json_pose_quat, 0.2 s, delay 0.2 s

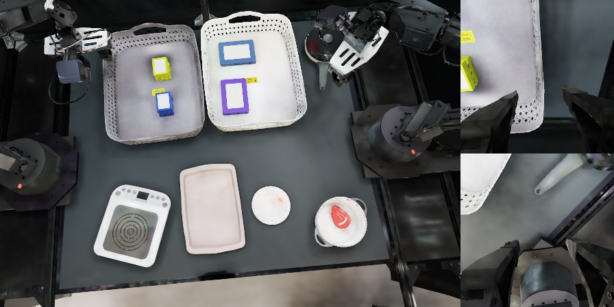R 140 -331 142, -1 0 -100, 63 -78 0, 52. L 257 283 108, -1 -9 -100, -3 100 -9, 51. Camera -232 -28 833, 28 -1 -96, -8 -100 -1
{"right": {"position": [0.140, -0.331, 0.142], "rotation": [0.001, -0.942, -0.335, 0.006], "gripper": 0.052}, "left": {"position": [0.257, 0.283, 0.108], "rotation": [0.004, 0.013, -0.999, 0.044], "gripper": 0.051}}

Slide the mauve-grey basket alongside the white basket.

{"right": {"gripper": 0.053}, "left": {"position": [0.184, 0.278, 0.140], "rotation": [0.007, 0.008, -1.000, 0.002], "gripper": 0.053}}
